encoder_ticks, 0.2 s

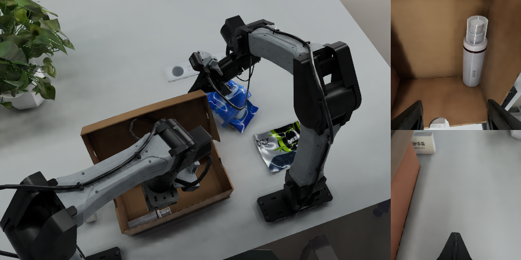R joints 6 108 78 -57 -62 -85, 334 -109 152, -7 88 -47, 100 6 -4, 0. L joints -67 103 79 -86 -5 20, 108 73 114, -7 35 -94, -100 -4 5, 56. Camera -75 21 827, 40 -13 -91, -32 -95 0
2112,3278,2932,1397,1344,1079,0,1291,3215,2944,1065,1997,2281,56

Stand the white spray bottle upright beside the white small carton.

2114,3261,2914,1426,1293,1091,0,1291,3215,2944,1065,1997,2281,56
